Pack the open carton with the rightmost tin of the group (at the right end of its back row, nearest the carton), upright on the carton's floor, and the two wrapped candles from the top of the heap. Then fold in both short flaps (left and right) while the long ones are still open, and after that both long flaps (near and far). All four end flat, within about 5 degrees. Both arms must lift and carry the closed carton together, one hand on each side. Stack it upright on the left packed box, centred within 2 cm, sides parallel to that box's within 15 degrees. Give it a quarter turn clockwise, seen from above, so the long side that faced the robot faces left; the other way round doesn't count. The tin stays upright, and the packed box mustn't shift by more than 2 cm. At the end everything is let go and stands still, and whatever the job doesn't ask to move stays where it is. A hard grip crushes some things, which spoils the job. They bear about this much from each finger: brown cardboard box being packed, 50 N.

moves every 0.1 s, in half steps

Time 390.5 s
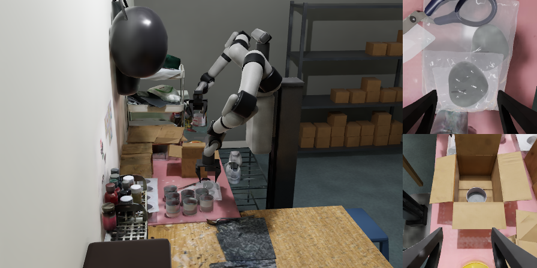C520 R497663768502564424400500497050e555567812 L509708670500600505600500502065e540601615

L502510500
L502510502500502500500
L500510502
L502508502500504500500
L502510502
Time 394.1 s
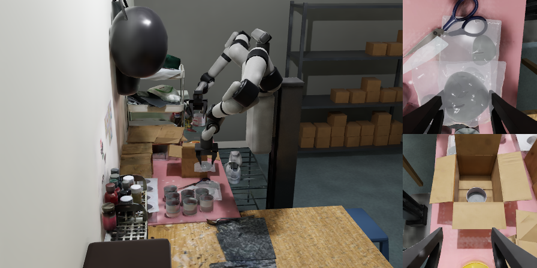C520 R497663768502564424400500497050e555567812 L506688676501600509600499500046e541590615

L451424563514496503500
L457430566514496499500
L459430568514496499500
L475456544508498501500
L494484517
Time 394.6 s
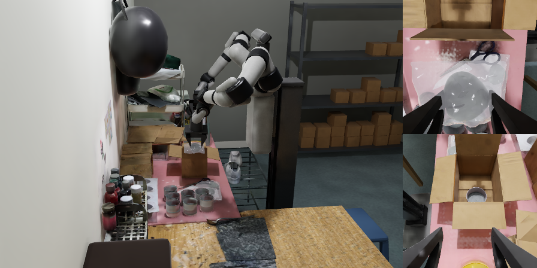C520 R497663768502564424400500497050e555567812 L495673690499598519600501503046e536588617

L506500501
L504500498
L504500498
L504500498
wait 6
L499500512
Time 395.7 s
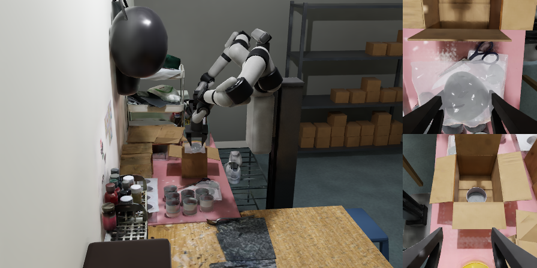C520 R497663768502564424400500497050e555567812 L496673690500598519600500503046e535589617

L498498524
L496496536
L490496535
L489496533
L489496531
